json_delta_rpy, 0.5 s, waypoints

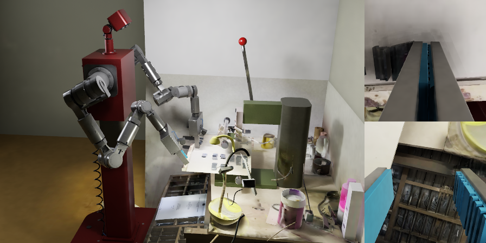R 374 -221 91, 54 12 -83, 20 -98 -1, 41. L 409 103 17, 7 -1 -100, -15 -99 0, 0. Camera 522 -1776 837, -10 93 -34, 99 10 0

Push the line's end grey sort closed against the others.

{"right": {"position": {"x": -0.1, "y": 0.3, "z": -0.1}}, "left": {"position": {"x": 1.0, "y": 5.3, "z": -0.7}, "rotation": {"roll": 0.2, "pitch": 0.3, "yaw": -0.1}}}
